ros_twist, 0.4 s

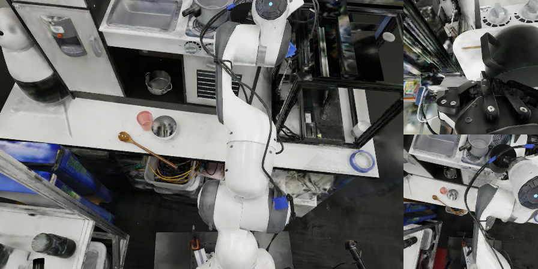R 730 -121 600, 66 -19 -73, 29 96 1, 6. Camera -42 100 1296, 46 0 -89, -1 -100 0

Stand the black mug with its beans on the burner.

twist: {linear: {x: 0.000, y: 0.001, z: -0.003}, angular: {x: 0.00, y: 0.02, z: 0.01}}
gripper: {position: 0.032}
